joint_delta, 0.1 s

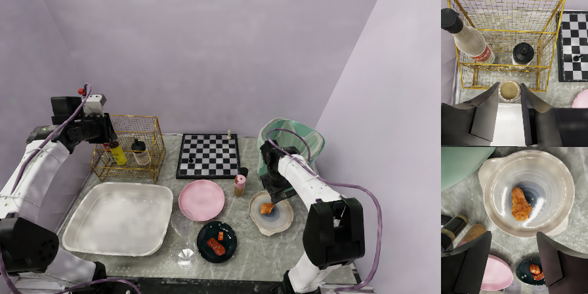R joints 10 96 79 -68 19 82, 315 -270 127, 15 -32 -94, -95 -32 -4, 67. L joints 7 88 93 -39 5 3, 432 350 303, 83 2 -55, 3 -100 1, 28. Camera -99 -64 803, 70 0 -71, 3 -100 2

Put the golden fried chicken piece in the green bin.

R498516483492502530499 L515504504534529521472
